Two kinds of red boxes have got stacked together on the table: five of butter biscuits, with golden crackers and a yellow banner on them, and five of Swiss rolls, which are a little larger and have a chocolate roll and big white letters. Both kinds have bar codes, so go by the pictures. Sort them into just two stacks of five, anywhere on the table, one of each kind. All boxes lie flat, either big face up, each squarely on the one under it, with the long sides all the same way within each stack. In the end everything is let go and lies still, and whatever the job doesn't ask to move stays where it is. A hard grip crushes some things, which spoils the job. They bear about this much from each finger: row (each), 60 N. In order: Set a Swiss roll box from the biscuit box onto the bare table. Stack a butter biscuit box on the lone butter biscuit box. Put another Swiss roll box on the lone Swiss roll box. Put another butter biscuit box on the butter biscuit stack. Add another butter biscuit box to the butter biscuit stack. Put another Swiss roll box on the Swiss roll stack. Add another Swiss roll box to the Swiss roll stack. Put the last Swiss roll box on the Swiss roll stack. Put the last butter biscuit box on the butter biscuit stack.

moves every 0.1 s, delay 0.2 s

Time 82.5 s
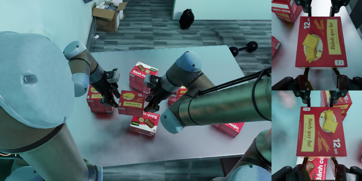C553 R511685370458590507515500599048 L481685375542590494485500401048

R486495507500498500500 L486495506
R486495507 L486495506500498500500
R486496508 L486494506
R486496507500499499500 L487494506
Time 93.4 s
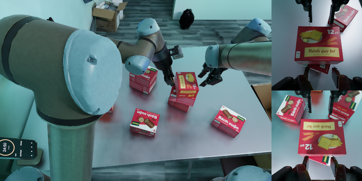C553 R575677397458591500500500600048 L544677398542591500500500400048

R502518502 L502517502
R502517502 L502516501
R502513501 L501513501
R498507501 L504507500
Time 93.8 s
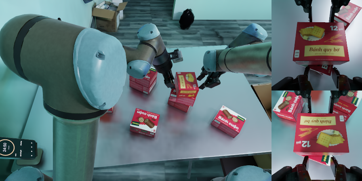C553 R576683398458591500500500600048 L544683398542591500500500400048

R493503500 L508502500
R493502500 L507500500
R495502500 L505500500
R496501501 L503501500
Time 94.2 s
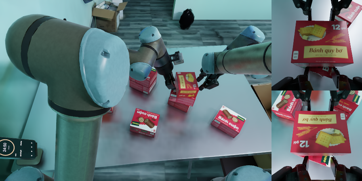C553 R575685398458591500500500600048 L546685399542591500500500400048

R497499500 L503499500
R498498500 L501498500
R499492500 L501491499
R499487500 L501485500
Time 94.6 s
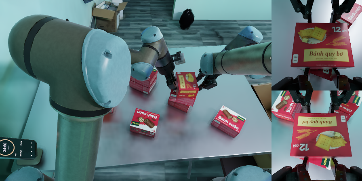C553 R573685398458591500500501600048 L547685399542591500500500400048

R500482501 L501480501
R500482501 L501480501
R500483502 L501481501
R500489502 L501487500
